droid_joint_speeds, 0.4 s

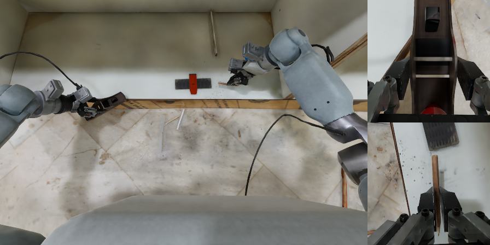R joints -33 60 -6 73 -21 -24 -73, 502 -156 163, 6 37 -92, 99 -16 0, 7. L joints 56 -22 6 -81 -26 11 44, 404 377 160, 28 -44 -85, -84 -54 0, 48. Camera 114 36 927, 27 0 -96, 0 -100 0

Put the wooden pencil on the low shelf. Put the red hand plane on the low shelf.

[0.17, 0.08, -0.11, -0.37, 0.05, 0.24, 0.07, 1.00, -0.67, -0.42, 0.15, 0.63, 0.47, -0.19, 0.58, 0.94]
